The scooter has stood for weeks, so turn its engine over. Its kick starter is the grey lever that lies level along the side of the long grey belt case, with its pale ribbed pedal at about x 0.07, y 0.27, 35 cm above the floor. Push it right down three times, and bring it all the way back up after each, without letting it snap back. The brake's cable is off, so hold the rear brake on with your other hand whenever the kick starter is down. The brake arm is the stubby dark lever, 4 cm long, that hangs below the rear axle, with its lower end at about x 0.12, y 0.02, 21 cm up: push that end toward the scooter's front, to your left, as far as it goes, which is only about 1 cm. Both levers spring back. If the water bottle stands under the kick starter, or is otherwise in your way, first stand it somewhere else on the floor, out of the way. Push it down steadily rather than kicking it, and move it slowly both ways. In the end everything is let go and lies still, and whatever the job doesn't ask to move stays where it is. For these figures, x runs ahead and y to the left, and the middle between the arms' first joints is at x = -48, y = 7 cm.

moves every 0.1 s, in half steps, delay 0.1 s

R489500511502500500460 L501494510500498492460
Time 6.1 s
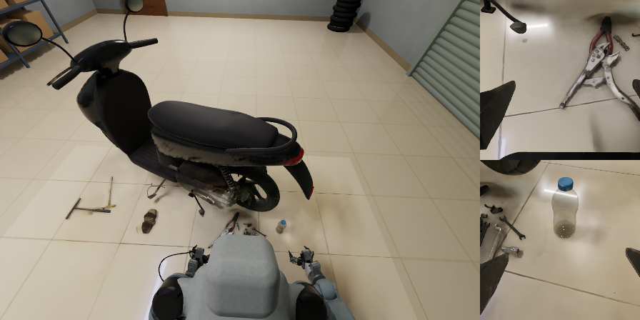C551 R593821339482558580597497525102e613730202 L454822340514558580598502481101e424745198

R477500519504502502460 L501488518499496484460
R456498536506504504460 L498474534499492474460
R443498549510504503460 L498466546498490464460e487522525
R425494564514504503460 L497456558500488458466e484530533
R418496570514506503460 L497456562498490456479
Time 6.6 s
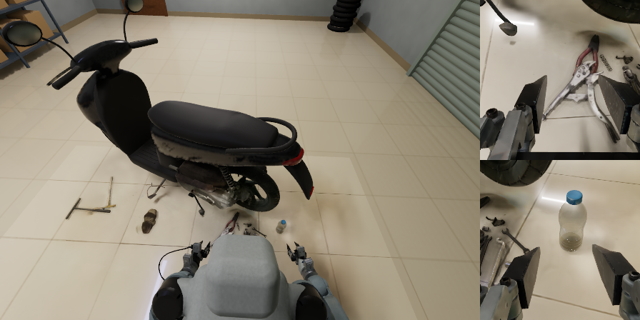C551 R584821347484553583598496522042e609739205 L456817347523555580597477488041e424749201

R412498575512506505467 L497456562498490454492
R412498577514506505480 L493456564499488452500
R414498575514506505494 L493458562497486452500e492536544
R412500573514506505500 L493460562495486452500e480532547
R414498575514506505500 L497462560498490454500
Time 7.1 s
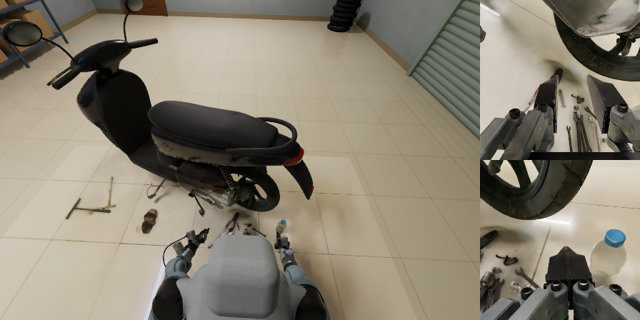C551 R564820365488542590599496515000e597759215 L457805363538544582577436499027e424758211

R414498575514504505500 L495462562498488454500
R416498575512504505500 L495460562495486452500e497530548
R416502575512506503500 L497458562497486452500e483524549
R416500573514506503500 L499464560498490454500
R416502571512506505500e456538578 L501464560495490452500
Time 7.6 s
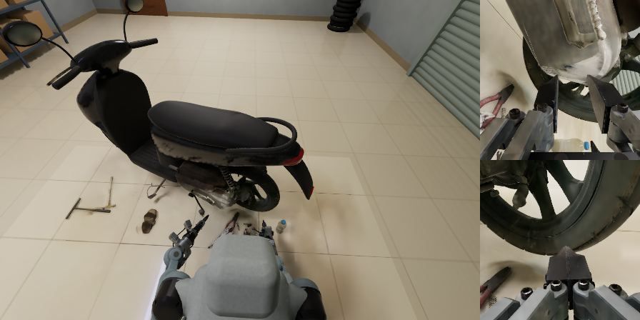C551 R543819384492530595600498509000e580774229 L457794378545527585541409507027e424766223

R427504562510504503500e474528577 L499466556496488458500e496520542
R435500554510502501500 L499468550498488462500e478510537
R454502537506502502500 L504484530497496476500
R467504526504502502500e504508546 L501490522497498484500
R485502513e518502533 L499494512500498492500e479496511
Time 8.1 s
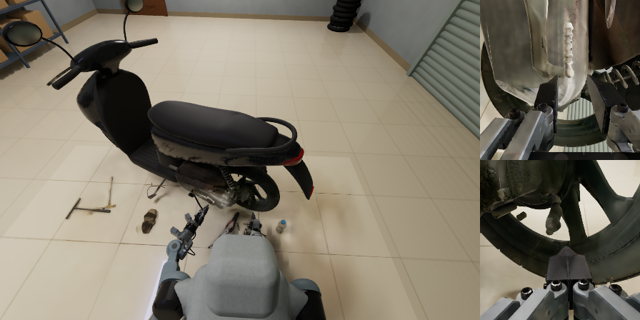C551 R529819396495521598600500505000e571780243 L457786389545515588509401512027e424771232

R490500505 Le476492503
L502506498
L500506498
L500504498
hold
hold
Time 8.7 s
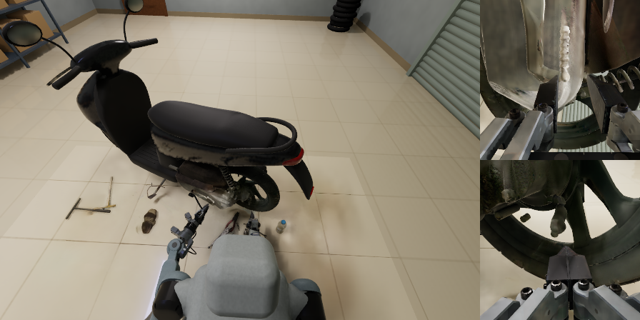C551 R527819397495521598600500505000e573780248 L457786390544513589506401512027e421771234

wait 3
R503504518 L501504512
R504506536 L503508524
R507506552e513504555 L506510532e480504533
R507506556e517502565 L508510534e476502537
R503506554 L509508526
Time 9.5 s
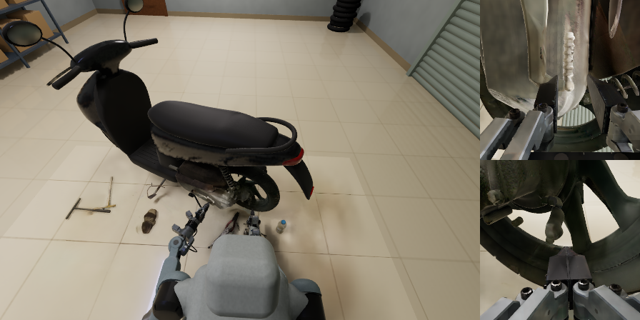C551 R529821406496521598600500504000e574781255 L458788396544514589506401512027e420772238

R499508548 L509504522
R490506535 L507504518
R485502523e508498538 L509502518
R479502513e514496535 L511502517e493502520
R477500513 L511502517e491502521
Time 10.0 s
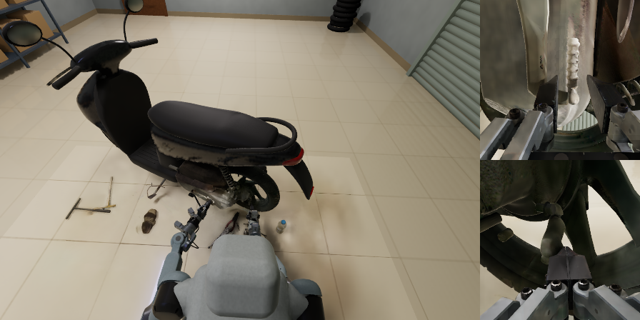C551 R527822414496521598600501504000e574781265 L460788400544514589507401512027e418773242

R475500511 L511502515
R477500511 L509502516
R471500512e502496530 L505500512
R462498510e504496534 L502500504
R454494510500494500500 L502500502500502500474
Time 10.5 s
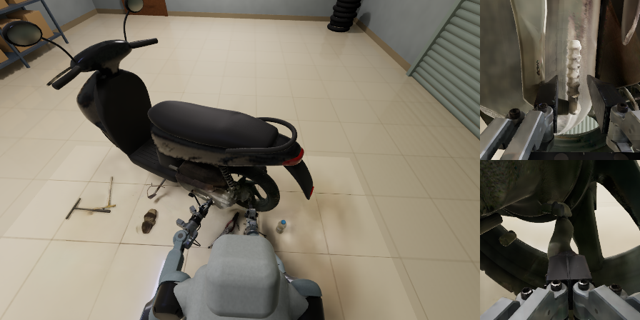C551 R525824417498521598600500502000e574780271 L462789403544514589507401512027e418773246

R452492511502494500500 L502500502500502500474
R458488508502494502500 L500500500500500500485
R466484504502494504500e499498514 L500500500500500500489
R468484502502494504500e501498512 L500500500500500500489
R468484502502494502500 L500500500500500500489
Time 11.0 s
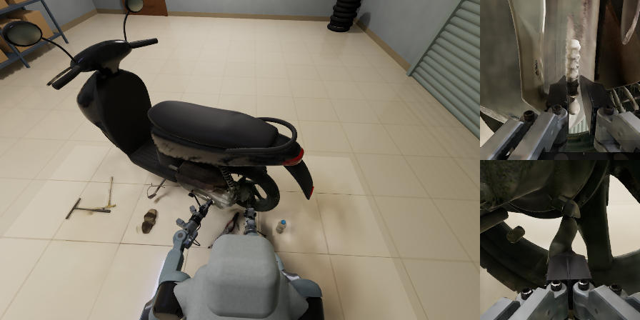C551 R523825418498522597600498502000e574780274 L462789403545514588507401512012e417773246

R468484502502496502500
R468482502502494504500
R468484502502494504500
R468484502504494504500
R468484502504494504500
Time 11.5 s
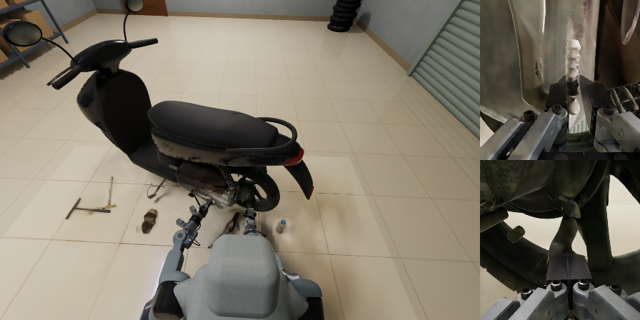C551 R523825418498522598600498502000e575780274 L462789403545514588507401512012e417773246

R468484502502494502500
R468484502
R468484502502494504500
R468484502502494504500
R468484502502494504500
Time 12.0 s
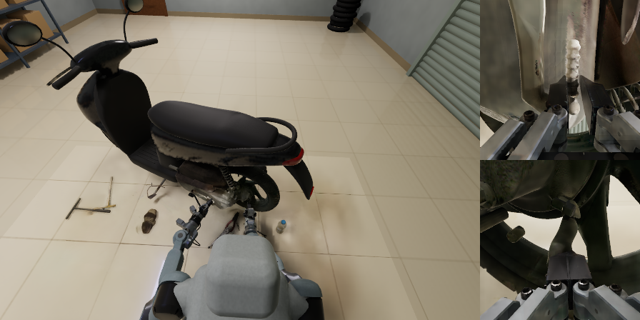C551 R523825418498522598600498502000e575780274 L462789403545514588507401512012e417773246

R468484502502494502500 L500510498
R468484502502494502500 L500518496
R468484502502494504500 L502536494502500506490
R468484502502494504500 L504552492505500514490
R468484502502494504500 L503572490505498524490
R468484502502494502500 L502584492508498532490
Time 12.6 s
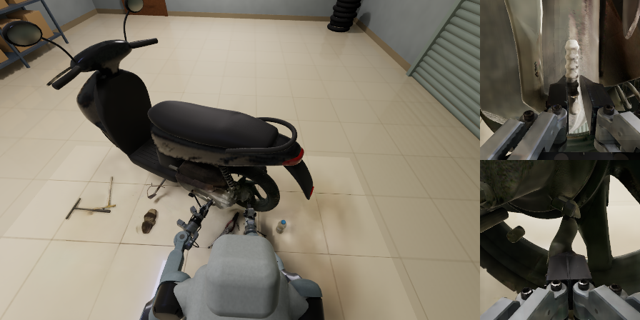C551 R523825418498522598600498502000e575780274 L462791403544510589514401505013e417773246

R468484502502494502500 L496588494510498534490
R468484502502494504500 L492588496510498534490
R468484502502494504500 L486588499510498536490
R468484502502494504500 L482586501510498536490
R468484502502494504500 L476582503512498535490
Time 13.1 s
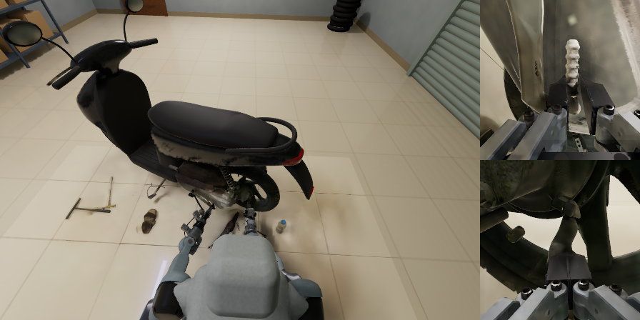C551 R523825418498522598600498502000e575780274 L463806403540509591542410490013e417774248

R468484502502494504500 L470580506512498535490
R468484502502494502500 L466578508510498536490
R468484502502494502500 L462574510510498536490
R468484502502494504500 L457570512512498537490
R468484502502494504500 L453568515512498537490
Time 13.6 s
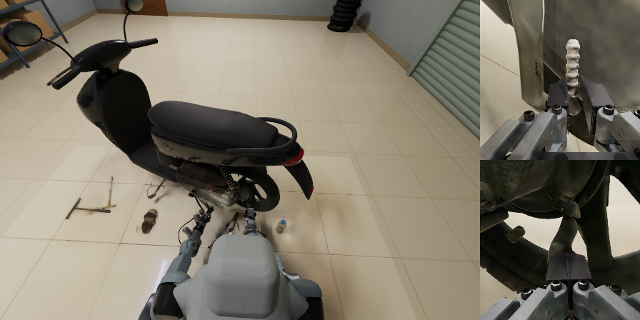C551 R523825418498522598600498502000e575780274 L458821405537507592570433477013e417775255

R468484502502494504500 L449562517512496535490
R468484502502494504500 L445558519514496535490e508506540
R468484502502494502500 L443552519512496533490
R468484502502494502500 L441548521512494531490
R468484502502494504500 L445538519509494526490
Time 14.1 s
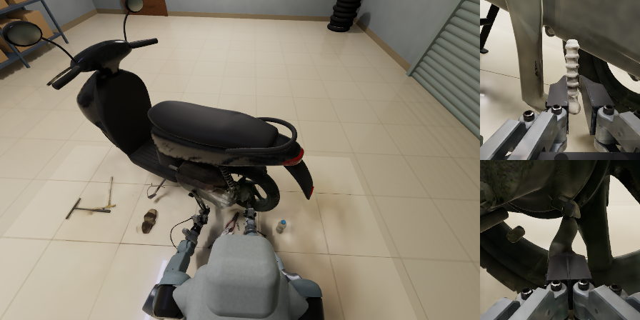C551 R523825418498522598600498502000e575780274 L450831409536504593587462468013e418776264

R468484502502494504500 L451532517507494520490
R468484502502494504500 L457524514503494514490
R468484502502494504500 L461520512501494510490
R468484502502494504500 L466514508500494506490
R468484502502494502500 L468512508500494504490e512504505
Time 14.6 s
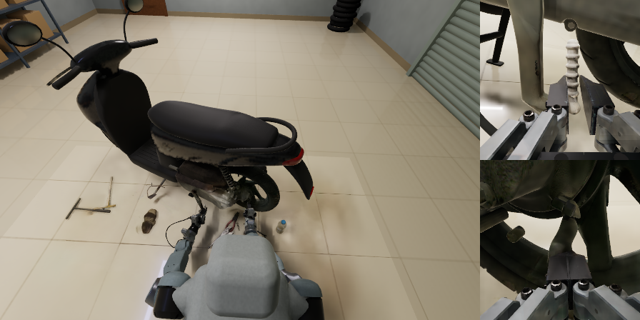C551 R523825418498522598600498502000e575780274 L445834411536503593590474466013e419776270

R468484502502494502500 L470510506500494504490e514506503
R468484502502494504500 L468512508498492502490
R468484502502494504500 L476508503494494496490
R468484502502494504500 L484504501491494490490
R468484502502494504500 L496496494487494481490
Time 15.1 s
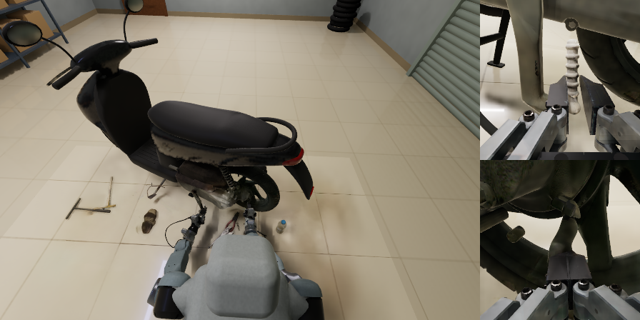C551 R523825418498522598600498502000e575780274 L445834411536503593590474466013e421776270

R468484502502494504500 L507488488485494475490
R468484502502494502500 L515480483482494471490
R468484502502494502500 L517476483482494469490
R468484502502494504500 L517472483480494467490e511502451
R468484502502494504500 L517470483480496467490e512502453
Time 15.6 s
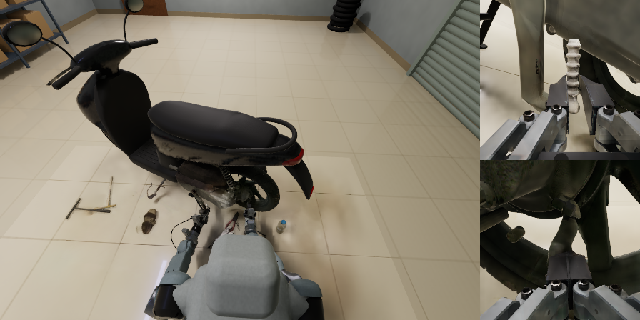C551 R523825418498522598600498502000e575780274 L453827407537506593580446472013e421777260

R468484502502494504500 L515468483480496467490
R468484502502494504500 L513468485480496467490
R468484502502494504500 L511466485480496467490
R468484502502494502500 L509466487480496467490
R468484502502494502500 L505466488480496469490
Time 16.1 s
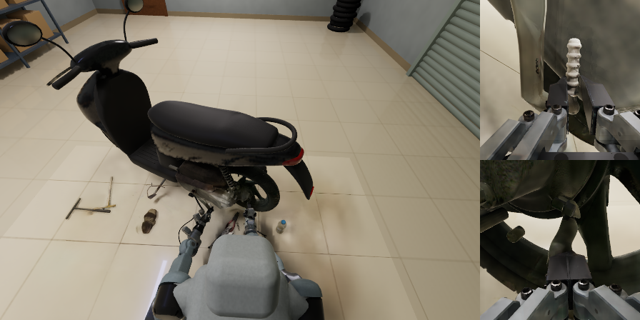C551 R523825418498522598600498502000e575780274 L460817404539509592561423481013e423776251

R468484502502494504500 L505464490478496469490
R468484502502494504500 L502464492478498469490
R468484502502494504500 L500462492480498469490e497496482
R468484502502494504500 L498464494480496469490e497496486
R468484502502494502500 L496464494480498471490
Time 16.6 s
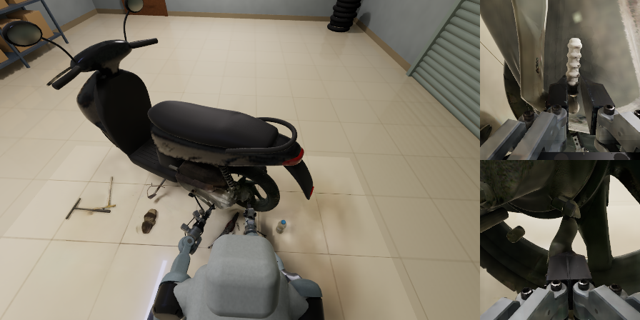C551 R523825418498522598600498502000e575780274 L463803402542511590534406496013e424776246

R468484502502494502500 L494468496481500473490
R468484502502494504500 L492470496481500473490
R468484502502494504500 L490478499483498477490
R468484502502494504500 L490486499485498483490e474490499
R468484502502494504500 L492494498489498491490e462486502
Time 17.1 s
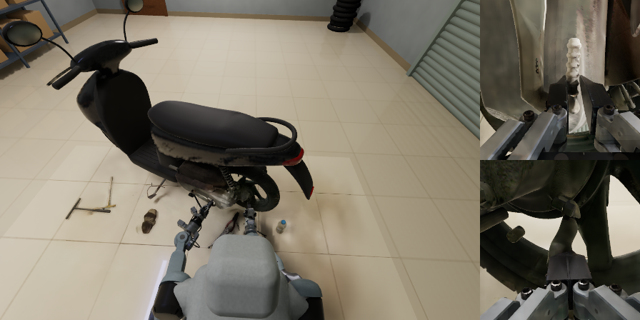C551 R523825418498522598600498502000e575780274 L462791403545511589508401508013e425776245

R468484502502494504500 L496502498494500502490
R468484502502494502500 L496504500
R468484502502494502500 L496500500
R468484502502494504500 L496508498
R468484502502494504500 L498518496e484494499
